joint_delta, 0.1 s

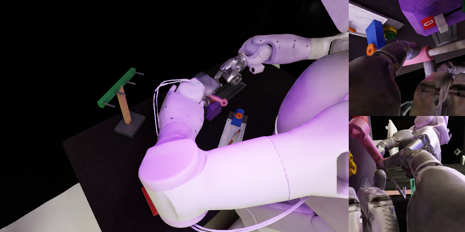R joints 63 -44 19 80 -30 38 -19, 423 -29 190, -55 83 -12, -57 -26 78, 29, tips -57 -75 197, -50 -109 196, -28 -77 100, -9 -79 93, 10 -87 83. L joints 68 -51 6 97 -137 -17 22, 424 45 160, 25 -43 -87, 37 -78 50, 13, tips -45 85 193, -46 107 194, -23 75 103, -3 77 97, 16 85 87. Camera 59 525 703, 52 -42 -75, -63 -78 -1

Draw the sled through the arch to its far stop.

R491497498493547504483503i500501500l500500500 L514515500492492498523487t500500500i500500500l500500500
